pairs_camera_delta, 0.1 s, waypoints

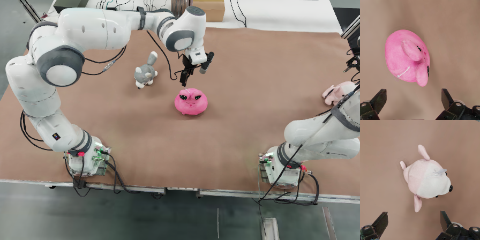R 930 -228 1031, 0 43 91, 35 85 -40, 83. L 36 -205 969, -8 52 85, -40 76 -51, 83. Camera 1064, 1 -41 -91

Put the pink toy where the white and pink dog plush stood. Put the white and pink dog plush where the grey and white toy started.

R: position x=-3 y=+6 z=-5 rotation rx=-1.3 ry=+0.5 rz=-0.3 grip=+1 | L: position x=+1 y=+0 z=+1 rotation rx=+0.3 ry=+0.2 rz=-0.2 grip=-1
